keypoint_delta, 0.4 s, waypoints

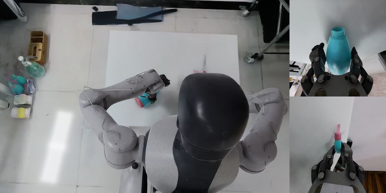R 346 1381 480, 4 42 91, 2 -91 42, 16. L 24 1389 364, -7 100 -4, 53 0 -85, 76. Camera 1414, 0 97 25, 100 0 0

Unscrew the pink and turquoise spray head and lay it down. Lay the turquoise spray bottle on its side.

R501501500499514493500485506 L500500499516501477485500525
